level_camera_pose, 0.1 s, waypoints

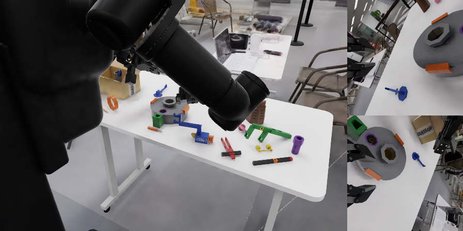R 50 522 974, -8 68 73, 99 -2 13, 51. L -70 464 1169, 71 58 39, -69 46 57, 23. Camera 631, 0 52 85, 100 1 0
R513630494492568573599498513051 L483616542571558539431546557023

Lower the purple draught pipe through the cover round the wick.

R529627482506564576600497495050 L483616542571558539431546557022
